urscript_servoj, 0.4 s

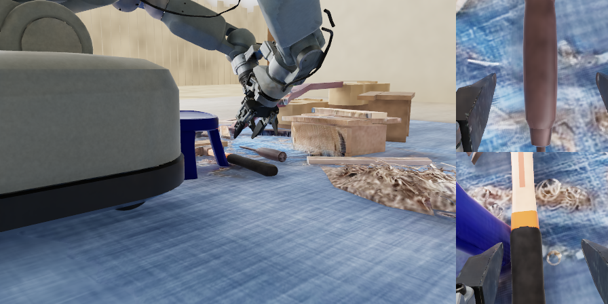R joints -53 58 -12 79 -1 -14 -49, 351 -45 79, 7 64 -77, 97 -21 -9, 54. L joints 24 -78 26 -45 16 -4 65, 457 -25 73, -16 -52 -84, -96 28 0, 65. Camera -425 -827 245, 66 72 -19, 74 -68 0
servoj([-0.9289, 1.0200, -0.2059, 1.3744, -0.0174, -0.2488, -0.8468]) # right
rq_move(119) # right
servoj([0.4141, -1.3585, 0.4501, -0.7767, 0.2740, -0.0637, 1.1321]) # left
rq_move(91) # left

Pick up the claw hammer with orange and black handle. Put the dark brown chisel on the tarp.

servoj([-0.9273, 1.0222, -0.2082, 1.3727, -0.0186, -0.2475, -0.8473]) # right
servoj([0.4079, -1.3575, 0.4520, -0.7739, 0.2736, -0.0625, 1.1309]) # left
rq_move(92) # left
